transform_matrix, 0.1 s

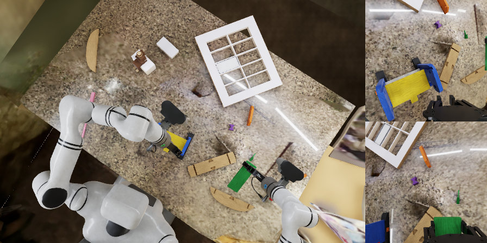R 364 -333 133, 20 32 -92, -6 -94 -34, 53. L 284 -39 206, -6 -35 -93, -28 -89 35, 22. Camera 292 -54 1163, 10 5 -99, 48 -88 1
right matrix: 0.977 -0.060 0.204 0.364 -0.125 -0.937 0.325 -0.333 0.172 -0.343 -0.924 0.133; gripper: 0.053
left matrix: 0.959 -0.276 -0.064 0.284 -0.281 -0.894 -0.350 -0.039 0.040 0.353 -0.935 0.206; gripper: 0.022

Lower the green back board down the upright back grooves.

right matrix: 0.963 -0.097 0.251 0.357 -0.192 -0.903 0.385 -0.308 0.189 -0.419 -0.888 0.151; gripper: 0.013
left matrix: 0.946 -0.314 -0.083 0.288 -0.320 -0.856 -0.405 -0.049 0.056 0.410 -0.910 0.218
